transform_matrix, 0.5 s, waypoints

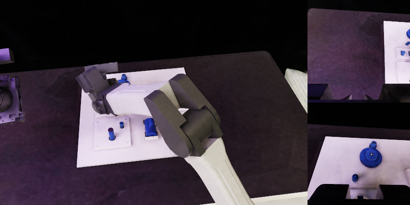R 521 -5 32, 79 -13 -60, -11 -99 7, 9. L 378 227 192, 64 0 -77, 0 -100 0, 25. Camera -128 -10 731, 67 -14 -73, -21 -98 -1
right matrix: 0.600 -0.107 0.793 0.521 -0.011 -0.992 -0.125 -0.005 0.800 0.066 -0.596 0.032; gripper: 0.009
left matrix: 0.769 -0.001 0.639 0.378 -0.002 -1.000 0.001 0.227 0.639 -0.002 -0.769 0.192; gripper: 0.025

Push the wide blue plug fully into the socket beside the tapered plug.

right matrix: 0.621 -0.078 0.780 0.520 -0.039 -0.997 -0.069 -0.005 0.783 0.012 -0.622 0.034; gripper: 0.030
left matrix: 0.766 0.000 0.643 0.377 -0.002 -1.000 0.002 0.227 0.643 -0.003 -0.766 0.192
